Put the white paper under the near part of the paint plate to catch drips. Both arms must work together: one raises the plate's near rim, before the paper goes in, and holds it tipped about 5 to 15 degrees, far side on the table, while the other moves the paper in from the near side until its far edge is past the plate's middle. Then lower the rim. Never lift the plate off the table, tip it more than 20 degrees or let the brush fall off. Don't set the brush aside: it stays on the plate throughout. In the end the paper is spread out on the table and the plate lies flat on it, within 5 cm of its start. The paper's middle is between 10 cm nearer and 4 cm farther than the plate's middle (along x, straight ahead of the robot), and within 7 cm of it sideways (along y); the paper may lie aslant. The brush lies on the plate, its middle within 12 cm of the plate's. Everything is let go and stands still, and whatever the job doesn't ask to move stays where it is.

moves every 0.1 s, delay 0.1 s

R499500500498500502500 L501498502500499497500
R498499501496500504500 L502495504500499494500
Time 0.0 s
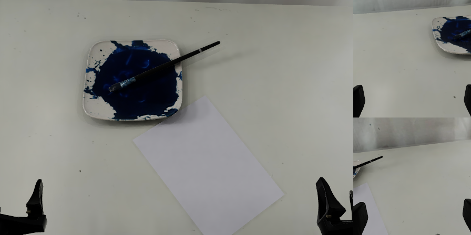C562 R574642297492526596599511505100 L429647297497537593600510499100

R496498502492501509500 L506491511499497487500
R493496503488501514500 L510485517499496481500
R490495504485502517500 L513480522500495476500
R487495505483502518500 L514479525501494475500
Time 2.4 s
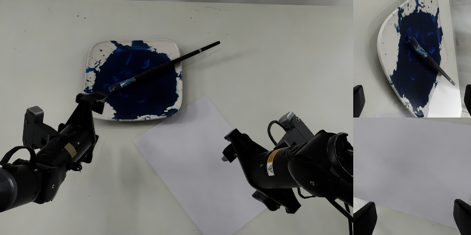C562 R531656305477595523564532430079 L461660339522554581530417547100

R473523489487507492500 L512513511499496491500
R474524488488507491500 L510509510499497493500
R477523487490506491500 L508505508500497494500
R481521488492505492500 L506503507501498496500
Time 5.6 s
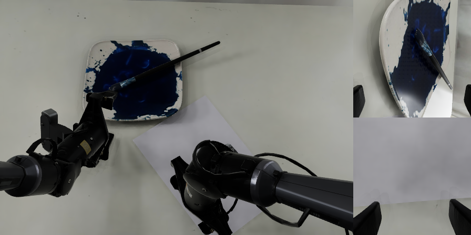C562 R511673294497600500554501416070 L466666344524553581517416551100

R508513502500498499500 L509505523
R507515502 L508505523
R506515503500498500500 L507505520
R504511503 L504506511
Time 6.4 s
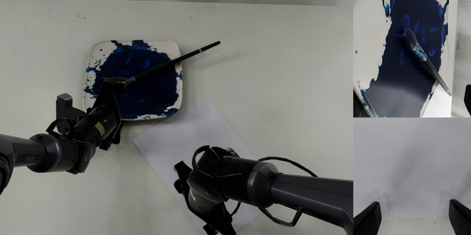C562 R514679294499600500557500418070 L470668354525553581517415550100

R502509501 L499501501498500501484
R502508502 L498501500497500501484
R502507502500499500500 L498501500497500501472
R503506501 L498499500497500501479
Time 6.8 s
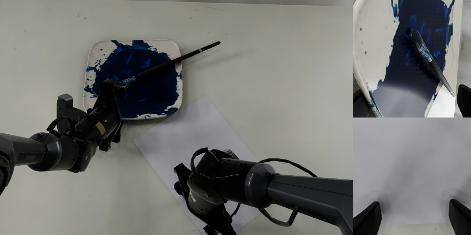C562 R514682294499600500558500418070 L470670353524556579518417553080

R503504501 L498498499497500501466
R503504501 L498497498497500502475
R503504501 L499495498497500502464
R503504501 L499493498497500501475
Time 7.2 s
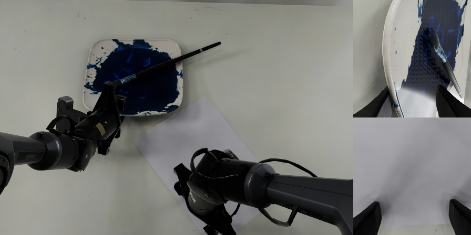C562 R514682294499600500558501419070 L470673352523561575520421558035

R503504501 L499491499499500501478
R503504501 L499490500500500500489
R503504501 L500491501501500500494
R502503501 L499496500499500501495
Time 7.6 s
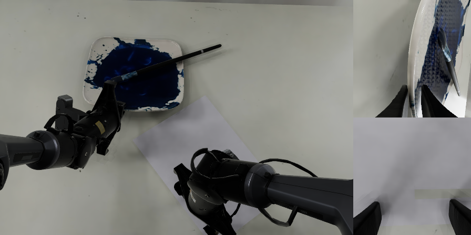C562 R514682294499600500558501419070 L470672351523563574520422560012

R502503501 L499497499
R502503501 L499497499
R502503501 L498498498
R502503501 L498498498
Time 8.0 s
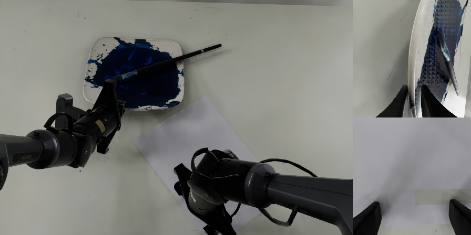C562 R514682294499600500558501419070 L470671352523563575520422560011

R502503501 L498498498
R502503501 L498498498
R502503501 L498498498
R502503501 L498498498
R502503501 L498499498
R502503501 L498501497
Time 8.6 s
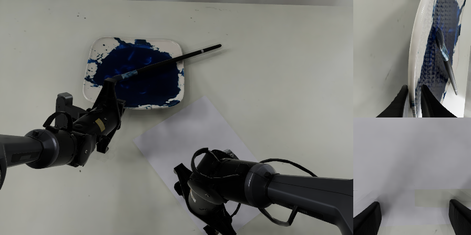C562 R514682294498600500558501419070 L470670352523563575520422559011

R502503501 L498502498
R502503501 L499502498
R502503501 L499503498
R501503502500496499500 L499503498
R501503504500492498500 L499503498
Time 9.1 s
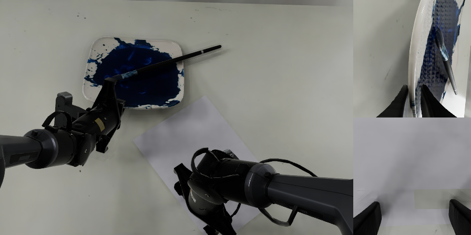C562 R514682294498600500558501419070 L470670352522563574521422559011

R499503509500485498500 L499503498
R497503514500480498500 L499502498
R495503521501476498500 L499502498
R492503527501475499500 L499502498
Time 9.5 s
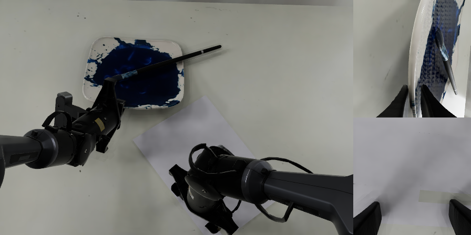C562 R513682296500600498570499429070 L470670352522563574521422559011

R489503533502474500500 L499502498
R487502538502474500500 L499502498
R486502543502475500500 L499503498
R486502546502475500500 L499502498
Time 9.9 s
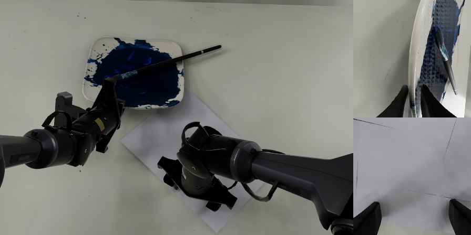C562 R510682305501600498587498451070 L470670352522563574521422559011

R490503534502483501500 L499502498
R491503535502483500500 L499502498
R491502539502481500500 L499502498
R492502534502484501500 L499502498
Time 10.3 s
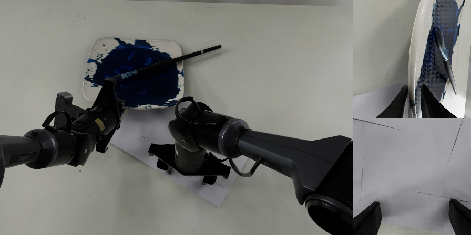C562 R506682317501600498597499474070 L470670352522563574521422559011

R493503537502484501500 L499502499
R493503539502484501500 L499502499
R493502535503486501500 L499502499
R494503532503490501500 L499502499
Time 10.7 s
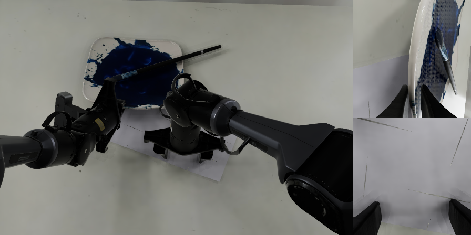C562 R505682326500600499599499489070 L470670352522563574521422560011

R495503529502493501500 L499502499
R495503528502494501500 L499502499
R496503524503495501500 L499502499
R497503520502497501500 L499502499
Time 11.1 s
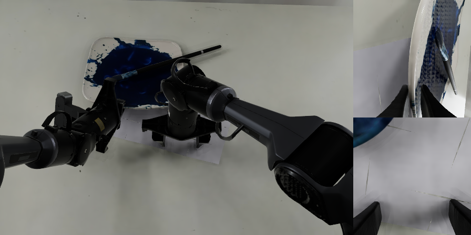C562 R503682333500600499600500497070 L470670352522563574521422560011

R497503520503498501500 L499502499
R497503521503499502500 L499502499
R496503522504500502500 L499502499
R496503523505500503500 L500502499
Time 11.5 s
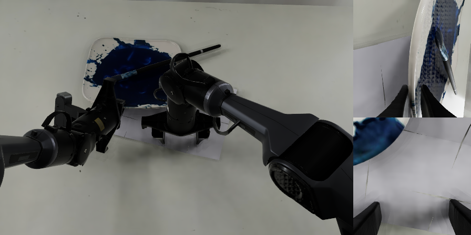C562 R503682335501600498600499498070 L469670352522563574520422560011

R496503523505500503500 L500502499
R496503524505500503500 L500502498
R496503522505500503500 L500502498
R496503520505500503500 L501502498
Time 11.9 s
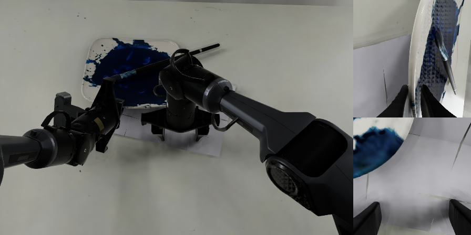C562 R503682337501600497600499498070 L469670352522563575519422560011

R496503519506500503500 L501503498
R497503518506500503500 L501503498
R497503518506500503500 L501502498
R496503518506500503500 L501502498
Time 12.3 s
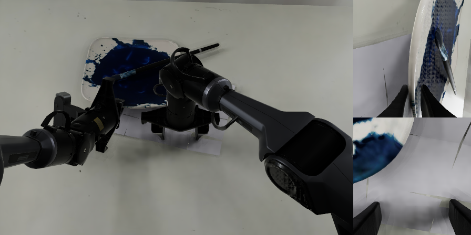C562 R503682337501600497600499498070 L469670352522563575519422560011

R496503517506499503500 L502503498
R497503517506499503500 L501502498
R497503517506500503500 L501502498
R496503517506500503500 L501503498
R496503517505500502500 L501503498
R497503517505500502500 L501503498
R497503517506500503500 L501503498
R497503517506500503500 L502503498
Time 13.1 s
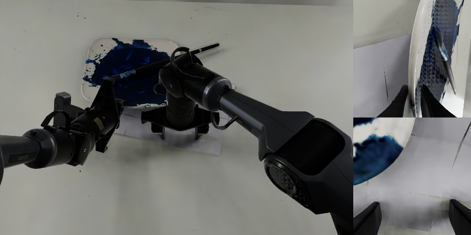C562 R503682338501600497600499498070 L469670352522563575519422560011

R497503516506500503500 L501502498
R497503516506500503500 L501502498
R497503516506499503500 L501502498
R497500511505501502500 L501502498
R498497505505502502500 L501502498
R501490500505503502500 L501502498
R504483495504505502500 L501502498
R510478492503506500500 L501502498
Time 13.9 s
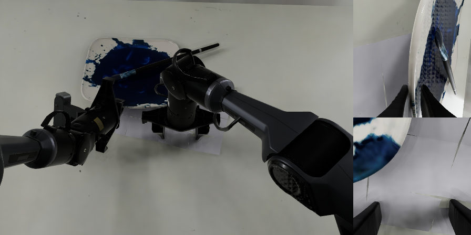C562 R503682337499600499600501497070 L469670352522563575519422560011

R515475491502506500500 L501502498
R517481495502506501500 L500502499
R517490498502506501500
R512495501502505501500
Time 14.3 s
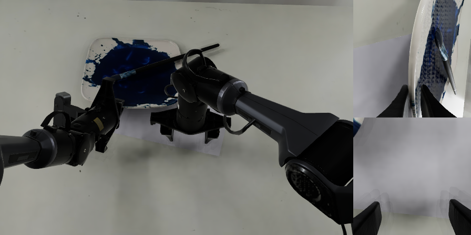C562 R509678334501600499600499492070 L469670352522563575519422560011

R506499502502504501500
R502500502502504501500
R500500503502504501500
R500498503502504501500
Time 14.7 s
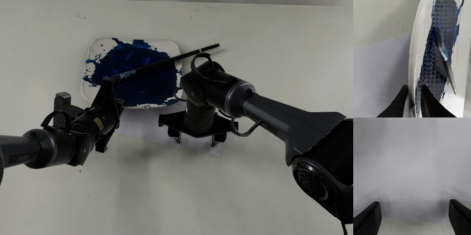C562 R512681334501600499599499488070 L469670352522563575519422560011

R499499503502504501500
R499501502501504501500
R499502502501504500500
R499503502501505500500
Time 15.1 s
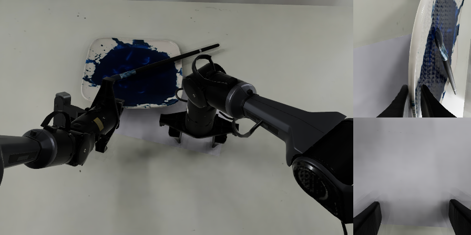C562 R513682334500600499599499485070 L469670352522563575519422560011

R499504501501505500500
R499503501500504500500
R498503500
R498503500
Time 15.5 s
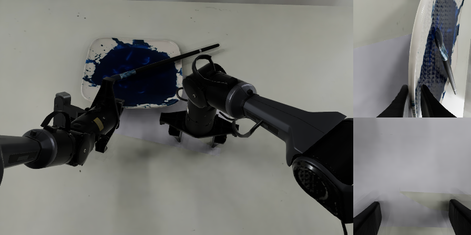C562 R513682334500600500598500482070 L469670352522563575519422560011

R499503500
R498503500
R498503500
R499503500
R499503500
R498503500
R498503500
R499503500
R499503500
R498503500
R494503500500499500500
R491503500500497500500
R481503502501494500500
R474502503501493501500
R473502503502493501500
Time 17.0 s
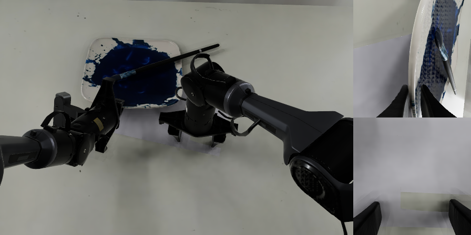C562 R512682335501600499599499483070 L469670352522563575520422560011

R473503502501493501500
R474503501501494501500
R475503501501494502500
R478503500501495502500
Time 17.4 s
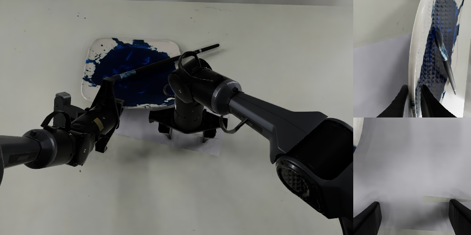C562 R507682337502600500599498488070 L469670352522563575520422560011

R479503500501495502500
R480502499501496502500
R480503500502495502500
R479503501502494502500
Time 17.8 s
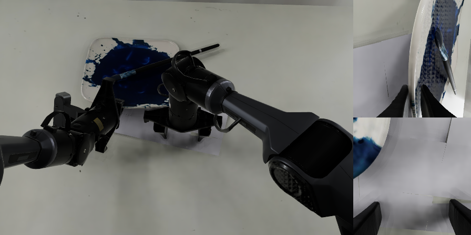C562 R504682337502600499600498491070 L469670352522563575520422560011

R480503501502493502500
R482502500501494502500
R485503499501496502500
R488503498501498502500
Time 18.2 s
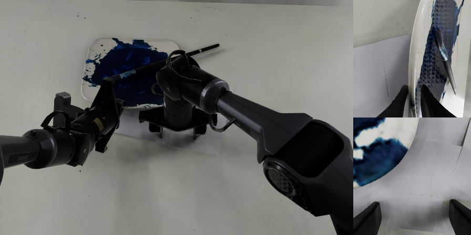C562 R502682338502600500600498495070 L469670352522563575520422560011

R489503498
R489503498
R489503498
R489503498
R489502498
R490502499
R491502498
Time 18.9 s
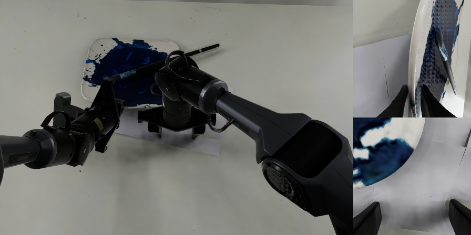C562 R501682338501600500600499496070 L469670352522563575520422560011

R492503498
R493502498
R493502498
R493502498
R493502498
R493502498
R493502498
R493502498
R493502498
R494502498
R494502498
R494502498
R494502498
R494502498
R496503496
R497504493499499500500
R501504486499497500500
R504504479499495500500
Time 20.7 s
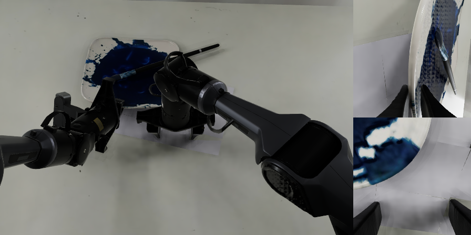C562 R501682338501600501600499497070 L469670352522563575520422560011

R508505472499492499500
R512505466497490498500
R513506466495491497500
R515507467494491495500
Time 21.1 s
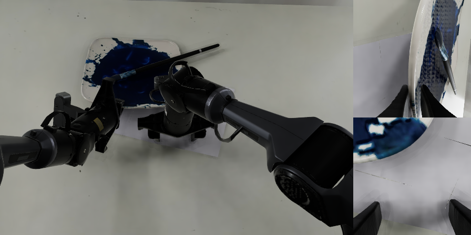C562 R500681336495600508600504505070 L469670352522563575520422560011

R515504470492494493500
R515500474492496493500
R520490481492505494500
R526482484492510494500
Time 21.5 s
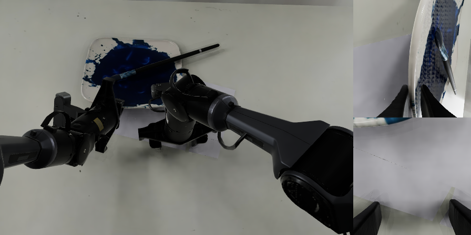C562 R501681332495600507599504513070 L469670352522563575520422560011

R530481488493513495500
R528482494495514497500
R527485496496513498500
R523486499498512499500
